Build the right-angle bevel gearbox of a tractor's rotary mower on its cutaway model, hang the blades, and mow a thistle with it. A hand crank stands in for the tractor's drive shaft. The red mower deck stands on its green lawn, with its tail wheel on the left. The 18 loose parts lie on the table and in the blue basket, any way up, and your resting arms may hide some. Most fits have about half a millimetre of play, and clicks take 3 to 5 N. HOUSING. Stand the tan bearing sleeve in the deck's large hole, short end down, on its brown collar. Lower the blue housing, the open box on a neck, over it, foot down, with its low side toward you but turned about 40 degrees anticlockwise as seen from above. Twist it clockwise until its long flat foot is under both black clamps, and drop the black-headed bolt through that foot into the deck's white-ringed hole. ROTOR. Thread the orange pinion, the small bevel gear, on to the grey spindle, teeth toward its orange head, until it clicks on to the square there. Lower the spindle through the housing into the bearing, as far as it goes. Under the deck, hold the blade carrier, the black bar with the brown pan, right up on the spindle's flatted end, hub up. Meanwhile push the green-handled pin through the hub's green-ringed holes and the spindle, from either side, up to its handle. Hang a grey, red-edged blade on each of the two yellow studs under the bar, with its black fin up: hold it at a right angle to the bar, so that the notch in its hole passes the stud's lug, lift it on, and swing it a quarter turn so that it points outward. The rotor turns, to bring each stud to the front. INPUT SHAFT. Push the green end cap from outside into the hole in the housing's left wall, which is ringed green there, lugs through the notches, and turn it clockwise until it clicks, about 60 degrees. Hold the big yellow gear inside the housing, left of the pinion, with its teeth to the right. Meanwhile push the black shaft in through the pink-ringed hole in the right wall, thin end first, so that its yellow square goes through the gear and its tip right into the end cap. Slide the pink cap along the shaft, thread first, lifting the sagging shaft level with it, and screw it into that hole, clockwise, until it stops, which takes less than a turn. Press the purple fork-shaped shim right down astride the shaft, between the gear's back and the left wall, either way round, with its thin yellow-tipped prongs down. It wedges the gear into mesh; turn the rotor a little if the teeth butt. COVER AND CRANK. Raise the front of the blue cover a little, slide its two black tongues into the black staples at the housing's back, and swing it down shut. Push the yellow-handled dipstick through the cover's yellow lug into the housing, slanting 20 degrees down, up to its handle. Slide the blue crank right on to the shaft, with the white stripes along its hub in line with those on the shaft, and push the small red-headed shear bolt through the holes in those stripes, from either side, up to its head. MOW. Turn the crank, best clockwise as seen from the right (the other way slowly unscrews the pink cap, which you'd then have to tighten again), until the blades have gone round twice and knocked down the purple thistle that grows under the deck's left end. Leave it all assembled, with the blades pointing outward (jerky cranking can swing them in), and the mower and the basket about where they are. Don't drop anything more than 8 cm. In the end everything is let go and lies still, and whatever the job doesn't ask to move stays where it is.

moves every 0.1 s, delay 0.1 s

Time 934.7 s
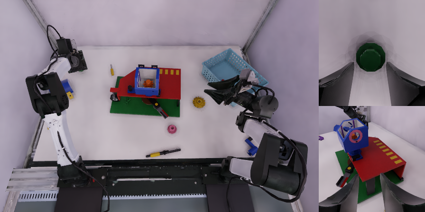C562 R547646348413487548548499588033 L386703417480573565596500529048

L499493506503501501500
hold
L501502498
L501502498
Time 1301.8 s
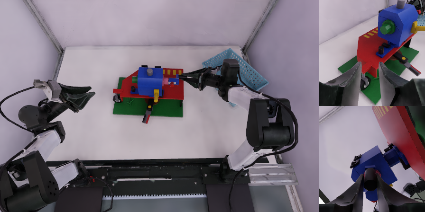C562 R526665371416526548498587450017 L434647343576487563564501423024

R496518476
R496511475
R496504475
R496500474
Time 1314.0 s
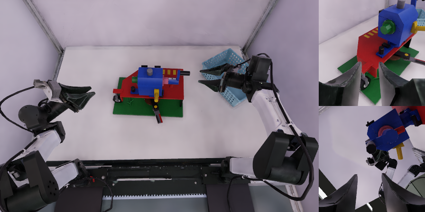C562 R540642356415525546498587450037 L434647343576487563564500423024

hold
hold
hold
hold
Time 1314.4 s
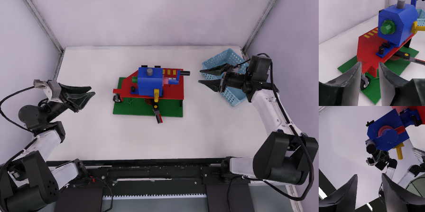C562 R540642356415525546498587450037 L434647343576487563564500423024

hold
hold
hold
hold
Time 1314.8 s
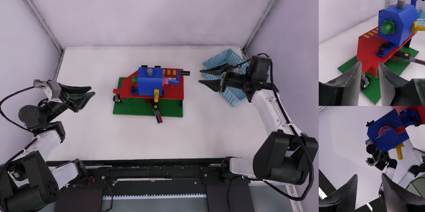C562 R540642356415525546498587450037 L434647343576487563564500423024

hold
hold
hold
hold
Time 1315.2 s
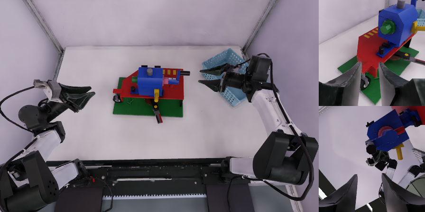C562 R540642356415525546498587450037 L434647343576487563564500423024

done
